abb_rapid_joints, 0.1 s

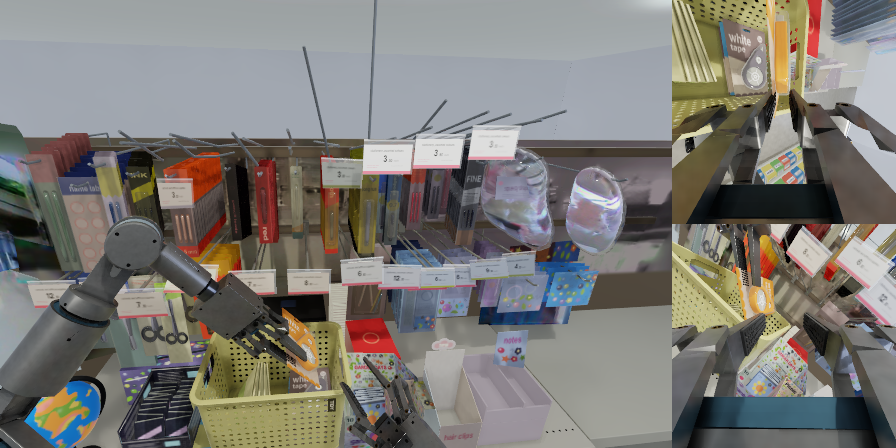R joints 89 -94 -108 -116 11 31 -52, 490 -50 285, 91 40 -7, 35 -69 63, 51. L joints -140 -90 120 -96 -52 101 -65, 533 69 287, 16 -61 -77, 10 -77 63, 18. Torso joints 386. Base. Camera 39 0 745, 94 -1 -34, -1 -100 2
T_ROB_R: MoveAbsJ [89.5,-93.8,-107.8,-115.5,10.6,31.0,-52.3], vmax, fine, tool0;
T_ROB_R: g_MoveTo 51.5;
T_ROB_L: MoveAbsJ [-139.9,-90.4,120.3,-96.5,-51.7,100.6,-65.1], vmax, fine, tool0;
T_ROB_L: g_MoveTo 18.4;
Set_torso [386.2];
Set_base [0.0,0.0,0.0];

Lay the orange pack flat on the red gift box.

T_ROB_R: g_MoveTo 50.7;
T_ROB_L: MoveAbsJ [-142.5,-93.0,120.7,-96.0,-50.3,101.5,-72.7], vmax, fine, tool0;
T_ROB_L: g_MoveTo 0.0;
Set_base [-0.1,0.0,0.0];
